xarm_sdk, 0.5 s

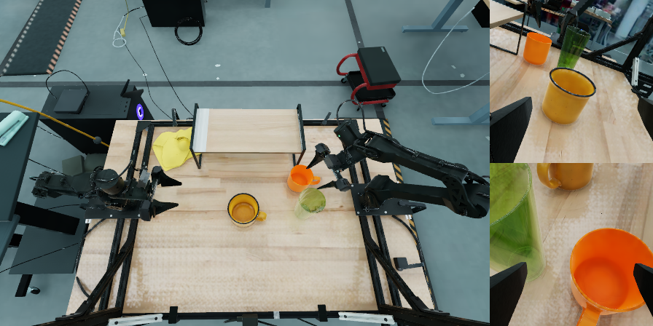R 59 -235 127, -26 71 -66, 94 33 -1, 80. L -18 231 188, -4 -98 -17, -94 -2 35, 80. Camera -255 19 914, 43 -1 -90, -1 -100 0
right.set_servo_cartesian([59.0, -235.3, 126.9, -179.0, -48.7, 108.6])
right.set_gripper_position(850)
left.set_servo_cartesian([-18.1, 231.4, 188.0, 116.5, -67.2, -26.9])
left.set_gripper_position(850)

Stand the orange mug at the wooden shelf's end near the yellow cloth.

right.set_servo_cartesian([53.1, -233.1, 127.8, -182.8, -53.1, 117.2])
left.set_servo_cartesian([-18.0, 231.4, 188.0, 116.6, -67.3, -27.0])
